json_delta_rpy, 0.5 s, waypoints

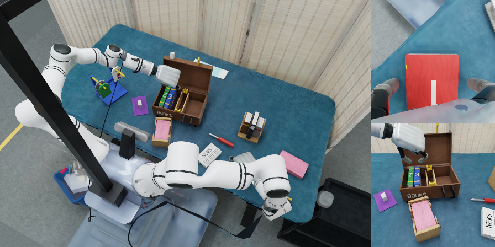R 262 -370 33, -13 12 -98, 70 71 0, 94, tips -5 70 144, -12 152 152, -15 87 76, -34 78 72, -51 80 66. L 487 66 151, 16 1 -99, 12 -99 1, 27, tips 2 92 123, 21 119 149, 21 87 84, 37 78 73, 54 80 67. Camera -237 -341 1155, 48 22 -85, 42 -91 1

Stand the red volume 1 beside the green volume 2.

{"right": {"position": {"x": -1.3, "y": 0.5, "z": -15.9}, "rotation": {"roll": -0.1, "pitch": -0.1, "yaw": -0.4}, "grip": 0.93, "ring": {"ring_x": 0.0, "ring_y": 0.0, "ring_z": -0.1}}, "left": {"position": {"x": -0.1, "y": 0.1, "z": -0.2}, "rotation": {"roll": 0.1, "pitch": -0.1, "yaw": 0.0}, "grip": 0.32, "thumb": {"thumb_x": -0.1, "thumb_y": 0.3, "thumb_z": -0.5}, "index": {"index_x": 0.0, "index_y": -0.5, "index_z": -0.1}}}
